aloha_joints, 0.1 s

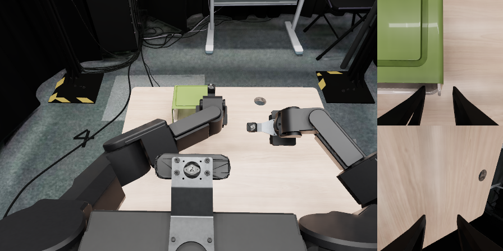R joints -38 42 37 -97 -25 56 72, 471 -249 135, 49 0 -87, 87 0 49, 42. L joints 55 3 -70 63 47 59 -70, 551 -46 84, 38 -1 -92, -1 -100 0, 37. Camera -94 -10 846, 64 4 -77, 3 -100 -3
[0.959, 0.058, -1.218, 1.100, 0.828, 1.026, -1.214, 0.37, -0.671, 0.729, 0.639, -1.694, -0.432, 0.983, 1.265, 0.42]

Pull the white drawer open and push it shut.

[1.009, -0.006, -1.251, 1.252, 0.801, 1.031, -1.279, 0.38, -0.672, 0.729, 0.639, -1.694, -0.432, 0.983, 1.264, 0.42]
